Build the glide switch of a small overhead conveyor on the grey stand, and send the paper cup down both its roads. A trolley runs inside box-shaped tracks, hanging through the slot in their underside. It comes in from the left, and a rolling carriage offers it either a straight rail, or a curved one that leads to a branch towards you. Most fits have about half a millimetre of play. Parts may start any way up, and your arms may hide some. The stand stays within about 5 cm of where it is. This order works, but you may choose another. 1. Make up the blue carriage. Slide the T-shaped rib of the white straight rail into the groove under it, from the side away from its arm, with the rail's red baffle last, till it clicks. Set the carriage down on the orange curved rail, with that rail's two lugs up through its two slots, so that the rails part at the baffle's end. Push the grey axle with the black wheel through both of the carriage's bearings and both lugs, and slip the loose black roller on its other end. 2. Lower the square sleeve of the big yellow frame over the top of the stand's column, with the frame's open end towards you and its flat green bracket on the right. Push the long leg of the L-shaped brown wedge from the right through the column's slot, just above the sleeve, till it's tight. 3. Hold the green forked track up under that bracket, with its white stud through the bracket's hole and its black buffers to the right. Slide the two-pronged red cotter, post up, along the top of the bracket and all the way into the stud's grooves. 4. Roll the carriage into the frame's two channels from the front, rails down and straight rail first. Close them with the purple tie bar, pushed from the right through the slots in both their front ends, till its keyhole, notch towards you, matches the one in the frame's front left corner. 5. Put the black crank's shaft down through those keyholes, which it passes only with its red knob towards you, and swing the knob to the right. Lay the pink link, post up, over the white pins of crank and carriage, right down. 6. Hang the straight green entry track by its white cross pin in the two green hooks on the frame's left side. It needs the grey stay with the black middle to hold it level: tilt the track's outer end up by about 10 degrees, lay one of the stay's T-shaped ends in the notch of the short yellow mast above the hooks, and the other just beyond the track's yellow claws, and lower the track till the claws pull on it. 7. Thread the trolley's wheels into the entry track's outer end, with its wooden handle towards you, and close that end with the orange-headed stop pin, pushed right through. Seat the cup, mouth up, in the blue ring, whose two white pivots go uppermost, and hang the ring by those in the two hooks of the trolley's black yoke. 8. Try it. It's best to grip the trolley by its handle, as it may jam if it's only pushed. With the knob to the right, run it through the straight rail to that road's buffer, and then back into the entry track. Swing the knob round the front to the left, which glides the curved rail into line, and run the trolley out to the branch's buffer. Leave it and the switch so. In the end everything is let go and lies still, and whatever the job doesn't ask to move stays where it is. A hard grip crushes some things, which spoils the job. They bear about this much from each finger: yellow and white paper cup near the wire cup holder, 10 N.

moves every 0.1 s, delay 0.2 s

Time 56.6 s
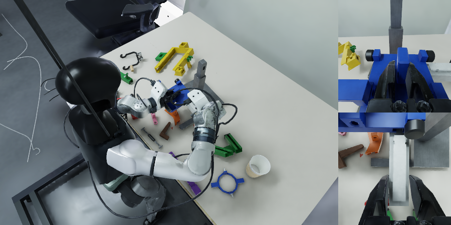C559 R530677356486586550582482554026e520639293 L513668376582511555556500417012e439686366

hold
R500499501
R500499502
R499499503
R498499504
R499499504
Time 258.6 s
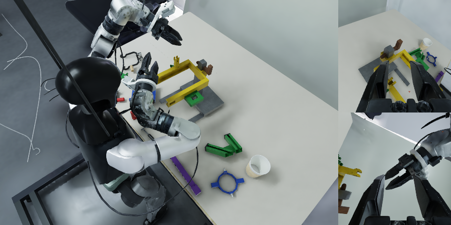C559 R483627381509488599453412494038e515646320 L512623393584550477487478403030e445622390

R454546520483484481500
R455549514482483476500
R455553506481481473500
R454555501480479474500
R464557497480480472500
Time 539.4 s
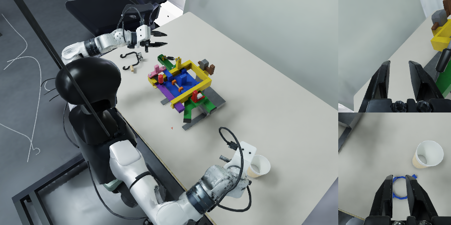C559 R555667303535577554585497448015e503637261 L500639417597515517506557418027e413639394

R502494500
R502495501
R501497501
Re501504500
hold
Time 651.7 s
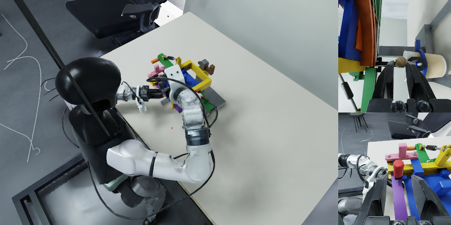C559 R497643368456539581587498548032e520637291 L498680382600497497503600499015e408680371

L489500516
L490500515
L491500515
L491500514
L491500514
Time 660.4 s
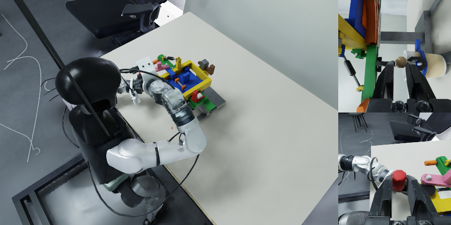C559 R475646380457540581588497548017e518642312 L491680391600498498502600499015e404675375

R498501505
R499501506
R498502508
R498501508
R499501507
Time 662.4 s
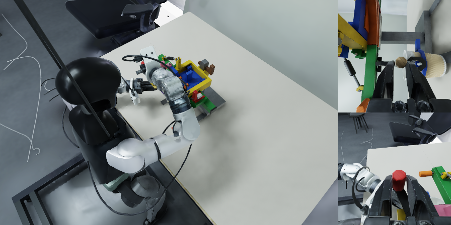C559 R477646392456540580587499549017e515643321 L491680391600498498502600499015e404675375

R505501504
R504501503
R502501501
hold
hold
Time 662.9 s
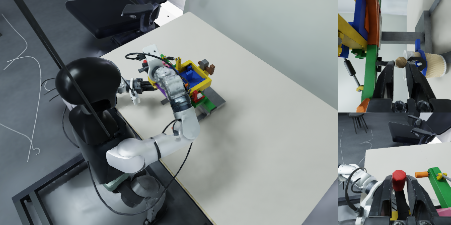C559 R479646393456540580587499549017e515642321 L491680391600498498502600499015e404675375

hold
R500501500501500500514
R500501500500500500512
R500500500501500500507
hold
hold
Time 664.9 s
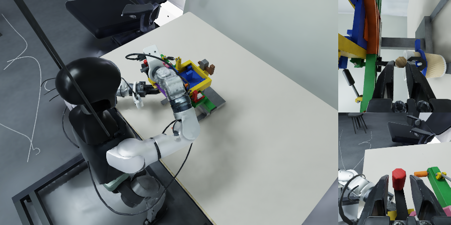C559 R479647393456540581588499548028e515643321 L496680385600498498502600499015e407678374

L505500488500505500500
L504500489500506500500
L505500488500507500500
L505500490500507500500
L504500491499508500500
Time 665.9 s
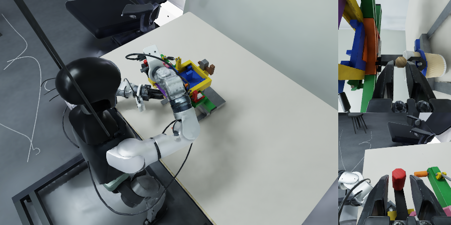C559 R479647393456540581588499548028e515643321 L500680378598499482502600501015e411678377

hold
hold
L502499497498503500500
L503499495498505500500
L503499493498509500500
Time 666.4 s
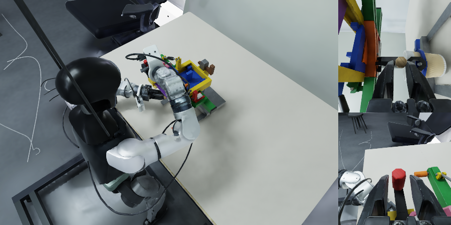C559 R479647393456540581588499548028e515643321 L500680377598499479501600500015e412677378

L503500492499511499500
L503499489499513499500
L503499487499515499500
L502500486499516500500
L502500486499517500500
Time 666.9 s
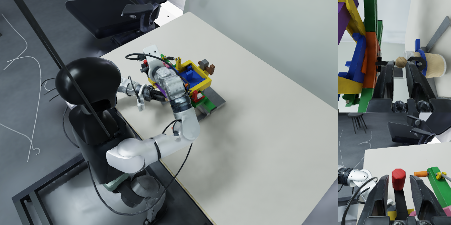C559 R479647393456540581588499548028e515643321 L502680373593499463501600500015e417675382

L501499486499516500500
L500499485499516500500
L500499483499514500500
L500499482499513499500
L500499481499510499500
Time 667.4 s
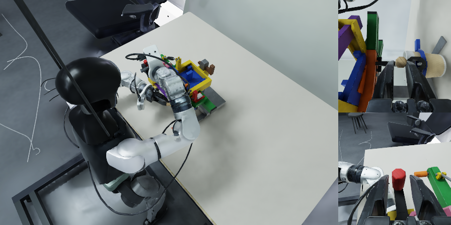C559 R479647393456540581588499548028e515643321 L502680366581499441501600499015e425673385

L499500479499507499500
L499499479500504500500
L499499478
L499498480
L499499482
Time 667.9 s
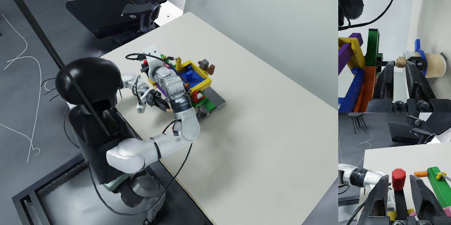C559 R479647393456540581588499548028e515643321 L502680359576498434501600498015e428674385

L499499485
L498499487
L498499488
L498498488
L499499488
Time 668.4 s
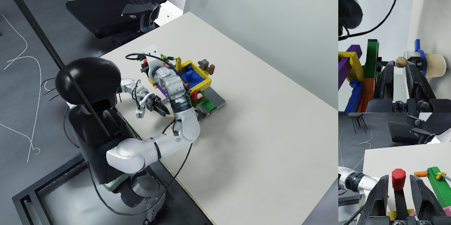C559 R479647393456540581588499548028e515643321 L502680353575498434501600499015e426676383

L499498489
L499499492
L499499495
L499499496
L499499496
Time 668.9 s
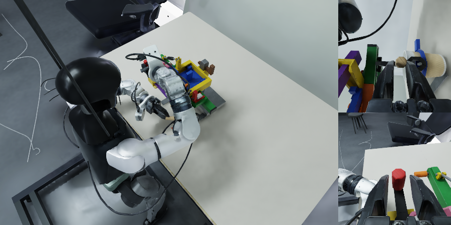C559 R479647393456540581588499548028e515643321 L502680351575498434501600499015e426677382

L499499496
L499499497
L499499498
hold
hold
L500499497
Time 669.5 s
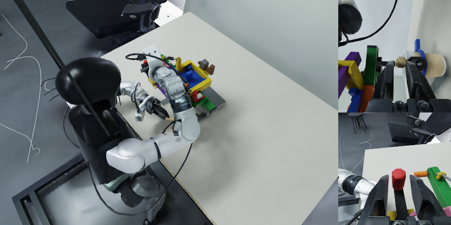C559 R479647393456540581588499548028e515643321 L502680350575499434501600499015e425677382

L499499494
L499499494
L499499494
L499499492500501499500
L500499493
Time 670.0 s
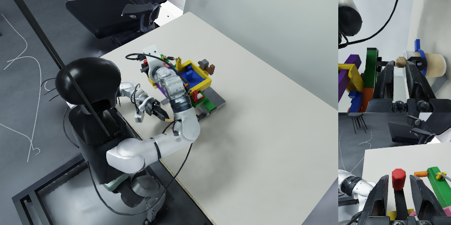C559 R479647393456540581588499548028e515643321 L501680348575499434501600499015e425678381

L500500495
L499499497
L498499497
L498499497
L498499497
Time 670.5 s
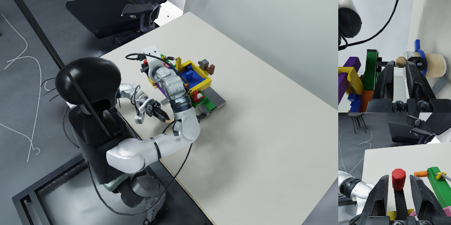C559 R479647393456540581588499548028e515643321 L502680347575498434501600499015e425678380

L499499498
L499500498
L499500498
hold
hold
hold
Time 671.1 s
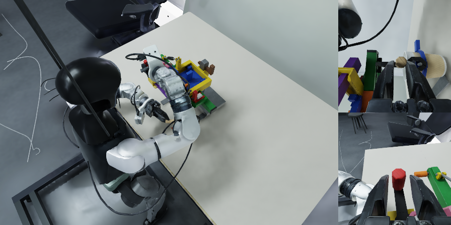C559 R479647393456540581588499548028e515643321 L502680347575498434502600499015e425678380

hold
L500499500
L501499502499500499500
L501499502
L501500502
L501500502
L501500502
L501500502
L501500502
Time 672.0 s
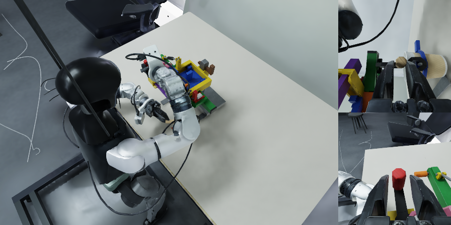C559 R479647393456540581588499548028e515643321 L502680347575497433502600499015e425679380

L501500502
L501500502
L501500502
L501500502
L501500502
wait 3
L500499501500500500514
L499499500499501499512
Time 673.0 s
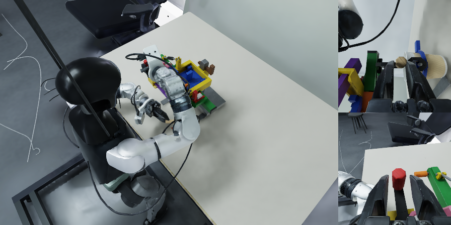C559 R479647393456540581588499548028e515643321 L502680347574497433502600498015e425679380

L501499501499500499507
L502500502
L502502502
L502502502
L502502502
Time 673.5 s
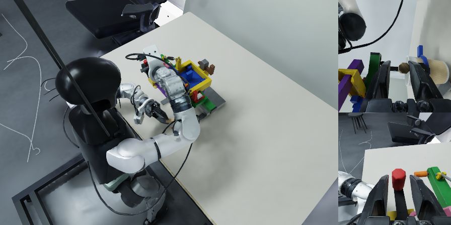C559 R479647393456540581588499548028e515643321 L501679346573494432504600496026e426679380

L502502502
L502501502
hold
hold
hold
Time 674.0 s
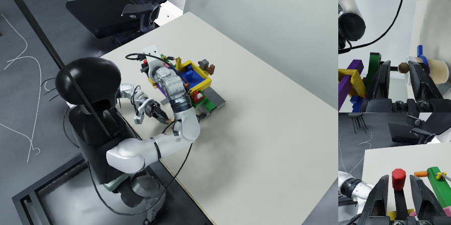C559 R479647393456540581588499548028e515643321 L501679346573495432504600496026e426679380

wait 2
L500501500500500501495
L500500500501500500495
L500500500500500500493
L500499500500500500493
L500499500500500500493
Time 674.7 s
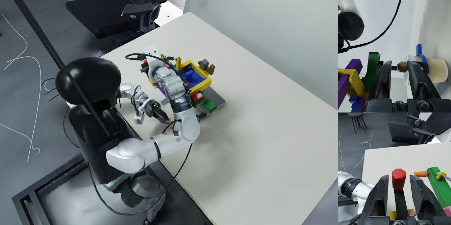C559 R479647393456540581588499548028e515643321 L501679347573496432503600497020e426679380

L500499499500500500493
L500499499500500500494
L499499499500500500495
L500499499500500500495
L499499499500500499506
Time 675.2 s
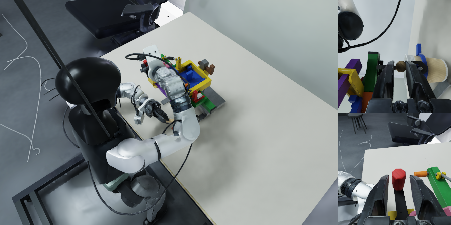C559 R479647393456540581588499548028e515643321 L501680347574496432503600497015e426679380

hold
L499499498
L499499496
L499499496
L500499496
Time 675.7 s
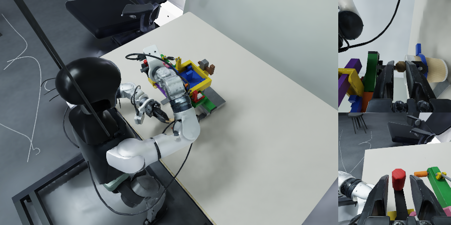C559 R479647393456540581588499548028e515643321 L501680346574496433503600498015e425679380

L500499498
L500499498
hold
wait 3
L500500500500500500514
L501501501501499501512
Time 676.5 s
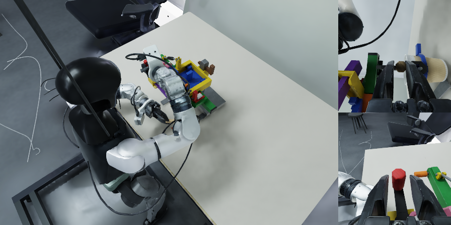C559 R479647393456540581588499548028e515643321 L501680346574496433503600498015e425679380

L501502502501499501507
L501502502
L501502502
L501502502
L500502502
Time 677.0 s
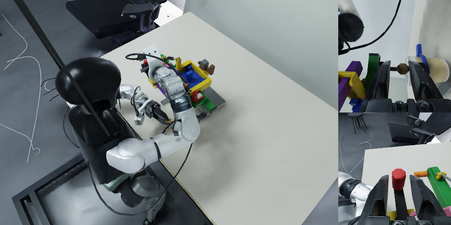C559 R479647393456540581588499548028e515643321 L501679346574496433503600498026e425679380

L501502502
L501502502
L500502502
L500502502
L501502502
L501501501
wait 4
L495500502
L491500504
L482500508
L476497509
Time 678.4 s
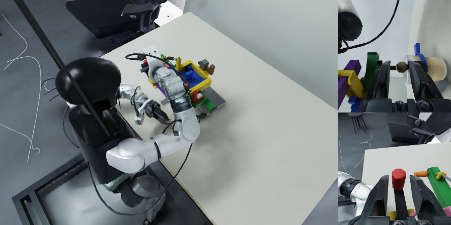C559 R479647393456540581588499548028e515643321 L501681347575498434502600499026e423679380

L480495517493495496500
L487493527487488493500
L497497537483479492500
L503506546482473493500
L504493552484470491495
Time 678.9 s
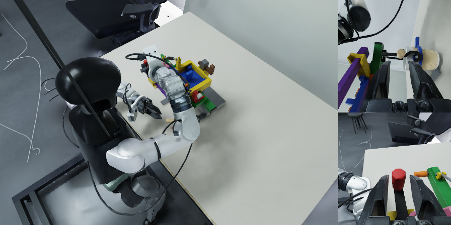C559 R479647393456540581588499548028e515643321 L494680356582486444507599486026e416678378

L501480556487470489495
L494471558488471487493
L490465557489472485493
L483467557490473485493
L478469556491473486493
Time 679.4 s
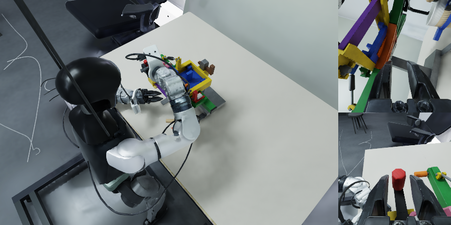C559 R479647393456540581588499548028e515643321 L494675381594466491531592474017e410681371

L472473554492473487494
L468475553492473488495
L476480540495480491495e493497498
L486486527497488494495e497497503
L495492511499495497500
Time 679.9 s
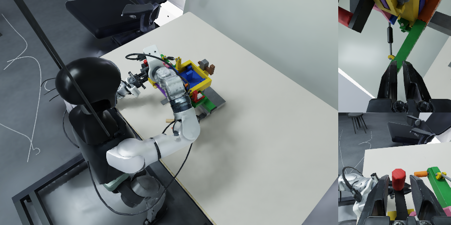C559 R479647393456540581588499548028e515643321 L484665405582453532555581480004e407682368

L499496502
L499498500
L499497498
L499497498
L499497498
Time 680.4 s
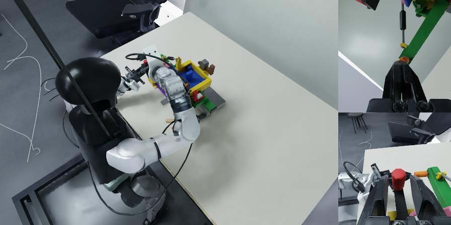C559 R479647393456540581588499548028e515643321 L482664408579451537557580482000e407681368

L500497498
L500498498
hold
hold
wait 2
L502500501
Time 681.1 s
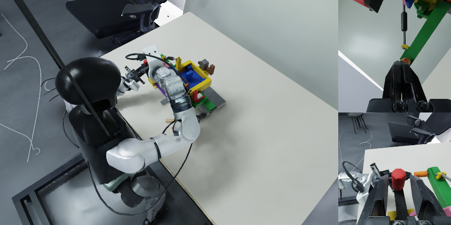C559 R479647393456540581588498548028e515643321 L482663408579451536558580482000e407681368

L504499502
L506499503
L506501504
L506504505499501501500
L506506507
L504506505
L503506503
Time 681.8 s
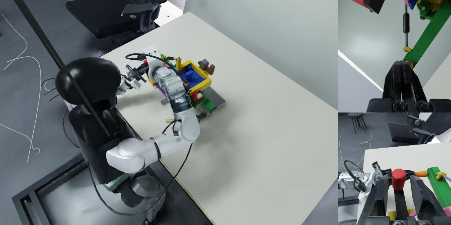C559 R479647393456540581588498548028e515643321 L484661409579449535559579482000e409681370

L502505502
L502505502
L502505502
L501505502
L501504502
L501503502
L501502501
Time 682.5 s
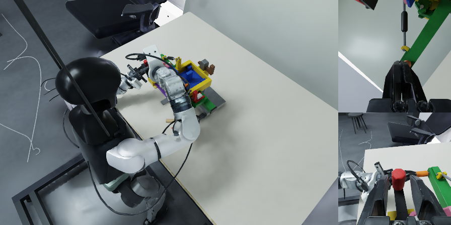C559 R479647393456540581588498548028e515643321 L485662409579450535558579481000e409681370

hold
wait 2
L501500501
L502500502
L503500503
L503500503
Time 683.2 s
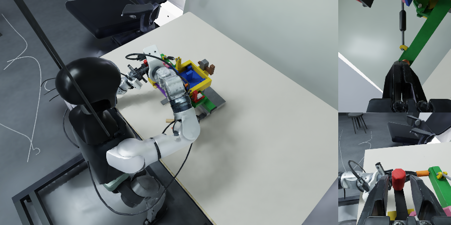C559 R479647393456540581588498548028e515643321 L485663409580451535558580481000e410681370

L502500502
hold
hold
hold
R502499498 L494503495503501501500
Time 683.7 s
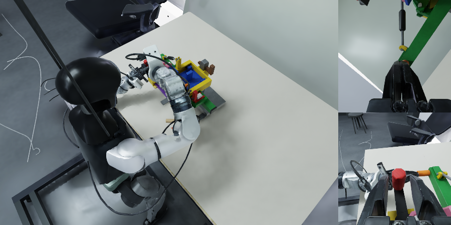C559 R479647393456540581588498548028e515642321 L486663410580451535558580481000e409681371

R503497496 L488507490506502503500
R504495492 L483516481513506507500
R504494490499499501500 L482519474518511509500
R504494489 L479525470517515511540
R504495489 L476528468514517512540
R503494488 L478524473509515510540
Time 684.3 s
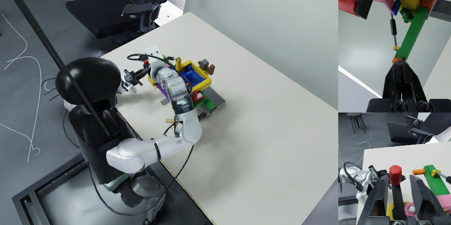C559 R482645391457540581588499547028e516642319 L480670403587455519547588490011e404678371

R503495488 L482518478506512508529
R503494489 L489509489503507505516
R503492490 L493504495501503502505
R502490491 L497501499
R502489492 L497500499
